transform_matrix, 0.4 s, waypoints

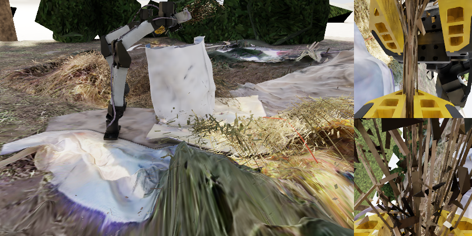R 345 35 565, 33 95 0, 40 -14 -90, 41. L 267 25 527, 49 -87 -1, -40 -24 88, 3. Camera 210 -1986 628, 7 95 -29, 100 -7 1
right matrix: 0.854 0.405 0.326 0.345 -0.293 -0.143 0.945 0.035 0.430 -0.903 -0.004 0.565; gripper: 0.041
left matrix: 0.773 -0.399 0.493 0.267 0.431 -0.240 -0.870 0.025 0.466 0.885 -0.013 0.527; gripper: 0.003

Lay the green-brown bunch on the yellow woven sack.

right matrix: 0.858 0.398 0.325 0.347 -0.288 -0.152 0.946 0.037 0.426 -0.905 -0.016 0.562; gripper: 0.036
left matrix: 0.774 -0.397 0.493 0.267 0.431 -0.238 -0.870 0.025 0.463 0.886 -0.013 0.527; gripper: 0.000
